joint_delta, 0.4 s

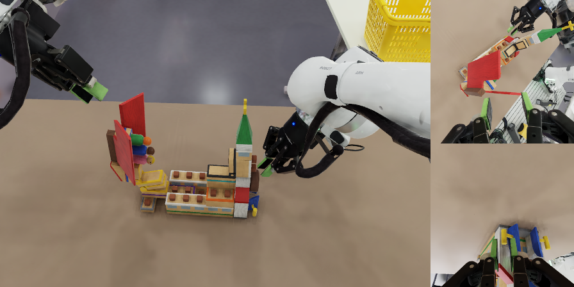R joints 4 14 13 -119 36 126 64, 507 -133 68, -19 50 -85, -93 -36 0, 20. L joints -40 -22 28 -121 -29 109 21, 460 205 345, -1 -62 -79, -40 -72 57, 46. Camera 12 -32 778, 62 3 -78, 4 -100 0

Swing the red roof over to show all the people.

R500500500500500500500501 L512522458529546490365499
